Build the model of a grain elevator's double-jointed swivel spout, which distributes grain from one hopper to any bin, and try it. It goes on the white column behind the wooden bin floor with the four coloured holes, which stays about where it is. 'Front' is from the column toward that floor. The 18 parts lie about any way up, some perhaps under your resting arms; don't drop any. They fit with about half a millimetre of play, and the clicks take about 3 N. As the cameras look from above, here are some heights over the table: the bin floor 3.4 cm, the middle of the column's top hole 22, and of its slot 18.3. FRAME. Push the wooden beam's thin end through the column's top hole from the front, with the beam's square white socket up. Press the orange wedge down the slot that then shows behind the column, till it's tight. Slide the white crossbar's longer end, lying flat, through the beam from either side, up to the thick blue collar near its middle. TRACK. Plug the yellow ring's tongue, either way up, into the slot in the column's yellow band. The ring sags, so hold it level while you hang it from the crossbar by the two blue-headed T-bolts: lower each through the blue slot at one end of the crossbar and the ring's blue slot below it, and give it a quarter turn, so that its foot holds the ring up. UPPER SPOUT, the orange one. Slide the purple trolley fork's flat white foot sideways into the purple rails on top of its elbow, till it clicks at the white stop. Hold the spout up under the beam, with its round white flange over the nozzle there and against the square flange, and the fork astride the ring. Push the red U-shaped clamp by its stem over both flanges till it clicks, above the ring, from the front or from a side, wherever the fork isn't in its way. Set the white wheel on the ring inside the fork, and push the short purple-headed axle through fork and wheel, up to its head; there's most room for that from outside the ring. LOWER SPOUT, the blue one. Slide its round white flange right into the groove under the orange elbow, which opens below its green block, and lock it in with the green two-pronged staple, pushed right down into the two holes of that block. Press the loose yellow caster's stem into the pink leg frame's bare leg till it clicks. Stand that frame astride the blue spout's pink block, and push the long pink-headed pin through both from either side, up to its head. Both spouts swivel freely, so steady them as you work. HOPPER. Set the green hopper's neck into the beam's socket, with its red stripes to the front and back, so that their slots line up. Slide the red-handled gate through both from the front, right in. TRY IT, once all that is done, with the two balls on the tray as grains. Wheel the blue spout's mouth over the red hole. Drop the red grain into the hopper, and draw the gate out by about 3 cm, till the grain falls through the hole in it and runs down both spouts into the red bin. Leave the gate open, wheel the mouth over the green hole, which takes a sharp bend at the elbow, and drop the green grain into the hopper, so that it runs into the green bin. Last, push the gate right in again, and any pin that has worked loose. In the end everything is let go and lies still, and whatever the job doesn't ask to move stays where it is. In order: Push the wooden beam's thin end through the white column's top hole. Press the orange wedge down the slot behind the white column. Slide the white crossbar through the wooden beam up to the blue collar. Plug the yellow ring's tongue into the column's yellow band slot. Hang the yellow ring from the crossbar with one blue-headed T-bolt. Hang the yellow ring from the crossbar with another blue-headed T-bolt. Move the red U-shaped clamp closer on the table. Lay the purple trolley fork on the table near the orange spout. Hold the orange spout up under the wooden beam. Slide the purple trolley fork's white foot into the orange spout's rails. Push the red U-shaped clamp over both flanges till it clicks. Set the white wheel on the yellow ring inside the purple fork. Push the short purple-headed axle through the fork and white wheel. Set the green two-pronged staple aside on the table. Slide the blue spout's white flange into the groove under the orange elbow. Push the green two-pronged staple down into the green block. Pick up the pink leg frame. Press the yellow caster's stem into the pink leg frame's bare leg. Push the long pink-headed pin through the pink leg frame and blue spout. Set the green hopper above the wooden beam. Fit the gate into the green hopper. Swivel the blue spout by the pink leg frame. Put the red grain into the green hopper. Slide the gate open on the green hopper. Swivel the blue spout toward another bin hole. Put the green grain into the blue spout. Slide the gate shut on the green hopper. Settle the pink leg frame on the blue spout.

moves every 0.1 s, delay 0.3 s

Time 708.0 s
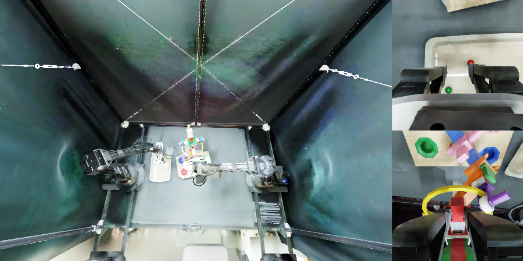C564 R504750326489586550598501520013 L447797337525597499504500600029

R499500507
R499500506
R499499507
R499499506
R500500505
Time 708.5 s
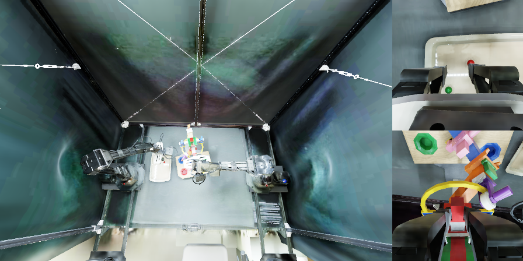C564 R504750328489586550598501520013 L447797337525597499504500600029

R500501502
hold
hold
hold
hold
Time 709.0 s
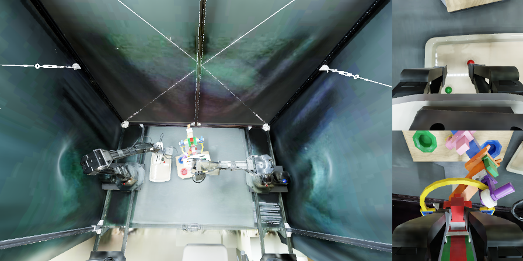C564 R503750330489586550598501520013 L447797337525597499504500600029

hold
R500500503
R499499506
R499499506
R499499506
R499500506
R499500507
R499500507
R499499507
